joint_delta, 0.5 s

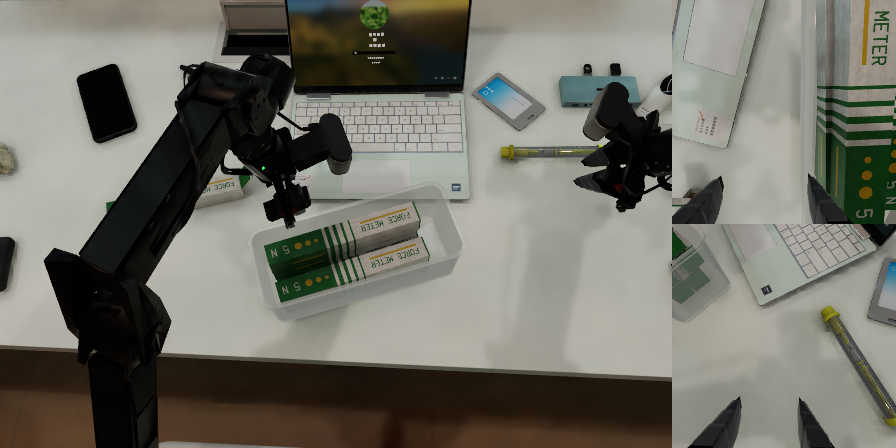R joints -10 123 108 -69 -43 -70, 453 -270 121, 19 64 -74, 90 -42 -13, 37. L joints -19 123 118 -77 10 52, 416 138 119, 6 -21 -98, -95 -32 1, 55. Camera 3 4 850, 45 9 -89, 5 -100 -7

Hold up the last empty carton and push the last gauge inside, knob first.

R513569621465594395501 L603538543467504621501
